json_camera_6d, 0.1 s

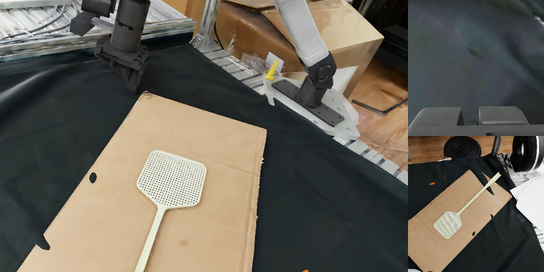R -156 -105 768, -35 74 57, 12 -57 81, 0. Camera 445, 23 -75 -62
{"arm": {"position": [-0.156, -0.105, 0.768], "rotation": [-0.927, -0.357, -0.114, 0.120, -0.572, 0.811], "gripper": 0.000}}

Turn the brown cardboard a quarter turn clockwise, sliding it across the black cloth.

{"arm": {"position": [-0.154, -0.107, 0.768], "rotation": [-0.930, -0.354, -0.103, 0.126, -0.568, 0.814], "gripper": 0.000}}
